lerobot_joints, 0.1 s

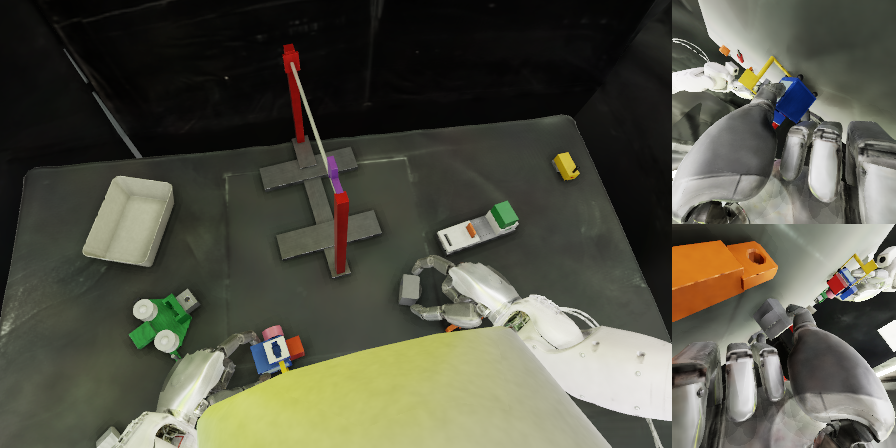R joints 40 -66 3 104 -85 -36 -6, 362 -154 32, 19 68 -71, -96 28 1, 56, tips -56 -63 201, -53 -129 201, -27 -77 97, -7 -79 92, 11 -86 81. L joints 37 -70 -4 111 -90 -44 -6, 288 144 32, 16 -69 -71, 97 22 0, 42, tips -51 68 197, -52 122 197, -27 78 98, -5 79 94, 13 86 84. Camera 171 32 800, 41 -7 -91, -17 -99 0
{"right_j1.pos": 40.5, "right_j2.pos": -66.1, "right_j3.pos": 3.2, "right_j4.pos": 103.6, "right_j5.pos": -85.4, "right_j6.pos": -36.0, "right_j7.pos": -6.1, "right_grip.pos": 59, "right_thumb_x.pos": -56.0, "right_thumb_y.pos": -62.9, "right_thumb_z.pos": 201.2, "right_index_x.pos": -52.6, "right_index_y.pos": -129.2, "right_index_z.pos": 200.6, "right_middle_x.pos": -27.2, "right_middle_y.pos": -76.9, "right_middle_z.pos": 96.6, "right_ring_x.pos": -7.4, "right_ring_y.pos": -79.2, "right_ring_z.pos": 91.6, "right_little_x.pos": 11.3, "right_little_y.pos": -86.3, "right_little_z.pos": 81.5, "left_j1.pos": 37.0, "left_j2.pos": -70.5, "left_j3.pos": -3.9, "left_j4.pos": 111.2, "left_j5.pos": -89.7, "left_j6.pos": -43.7, "left_j7.pos": -6.2, "left_grip.pos": 44, "left_thumb_x.pos": -51.1, "left_thumb_y.pos": 68.2, "left_thumb_z.pos": 197.0, "left_index_x.pos": -52.0, "left_index_y.pos": 122.2, "left_index_z.pos": 197.3, "left_middle_x.pos": -26.6, "left_middle_y.pos": 77.9, "left_middle_z.pos": 98.5, "left_ring_x.pos": -5.5, "left_ring_y.pos": 79.5, "left_ring_z.pos": 93.6, "left_little_x.pos": 12.5, "left_little_y.pos": 85.5, "left_little_z.pos": 84.1}

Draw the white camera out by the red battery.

{"right_j1.pos": 40.9, "right_j2.pos": -68.4, "right_j3.pos": 3.6, "right_j4.pos": 105.6, "right_j5.pos": -84.8, "right_j6.pos": -35.4, "right_j7.pos": -5.9, "right_grip.pos": 61, "right_thumb_x.pos": -55.7, "right_thumb_y.pos": -63.4, "right_thumb_z.pos": 201.1, "right_index_x.pos": -52.4, "right_index_y.pos": -128.6, "right_index_z.pos": 200.6, "right_middle_x.pos": -27.2, "right_middle_y.pos": -76.9, "right_middle_z.pos": 96.6, "right_ring_x.pos": -7.5, "right_ring_y.pos": -79.2, "right_ring_z.pos": 91.5, "right_little_x.pos": 11.3, "right_little_y.pos": -86.3, "right_little_z.pos": 81.5, "left_j1.pos": 37.0, "left_j2.pos": -70.5, "left_j3.pos": -3.9, "left_j4.pos": 111.2, "left_j5.pos": -89.7, "left_j6.pos": -43.7, "left_j7.pos": -6.2, "left_grip.pos": 0, "left_thumb_x.pos": -51.0, "left_thumb_y.pos": 68.1, "left_thumb_z.pos": 197.0, "left_index_x.pos": -51.9, "left_index_y.pos": 122.1, "left_index_z.pos": 197.2, "left_middle_x.pos": -26.6, "left_middle_y.pos": 77.9, "left_middle_z.pos": 98.5, "left_ring_x.pos": -5.4, "left_ring_y.pos": 79.5, "left_ring_z.pos": 93.6, "left_little_x.pos": 12.5, "left_little_y.pos": 85.5, "left_little_z.pos": 84.1}
